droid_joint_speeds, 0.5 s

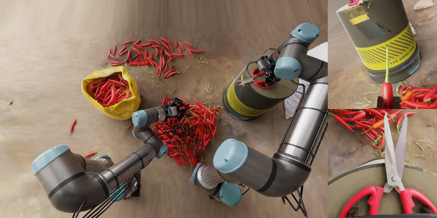R joints 61 -77 68 -81 -90 46, 574 -464 370, 0 0 -100, 96 27 0, 78. L joints 43 -87 129 -191 -106 -145, 447 -84 281, 37 -79 -49, -91 -20 -37, 14. Camera 144 -4 1131, 32 6 -94, 2 -100 -6

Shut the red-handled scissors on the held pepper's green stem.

[0.00, 0.00, 0.00, 0.00, 0.00, 0.00, 0.00, -0.08, 0.51, -0.67, -0.09, -0.14, -0.53, 1.00]
